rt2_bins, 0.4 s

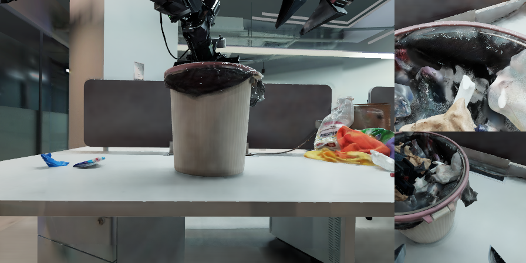R 405 -202 333, 78 37 -51, 43 -91 0, 68. L 555 -37 239, 80 -24 -55, -29 -96 -1, 39. Camera -47 -18 112, 100 3 -1, 3 -100 2

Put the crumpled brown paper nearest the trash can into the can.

0 125 122 129 130 126 126 58 132 127 117 128 128 128 255
